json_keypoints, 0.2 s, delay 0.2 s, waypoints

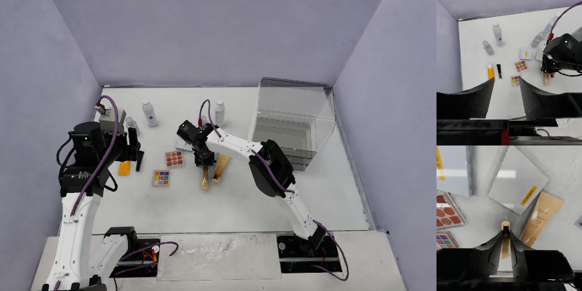R 313 48 23, 28 -1 -96, 0 -100 1, 15. L 273 281 260, 86 -16 -49, -18 -98 1, 60. Camera -156 15 940, 52 -2 -85, -2 -100 1
{"right": {"points": [279.1, 49.1, 137.5, 313.3, 65.3, 22.3, 313.3, 30.0, 22.7]}, "left": {"points": [170.6, 300.4, 319.0, 266.3, 242.1, 260.4, 280.4, 320.9, 259.5]}}

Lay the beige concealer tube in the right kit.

{"right": {"points": [282.8, 51.9, 132.1, 318.8, 65.6, 17.6, 318.9, 37.8, 17.7]}, "left": {"points": [166.0, 302.5, 308.5, 255.8, 245.3, 240.0, 269.9, 325.0, 239.6]}}
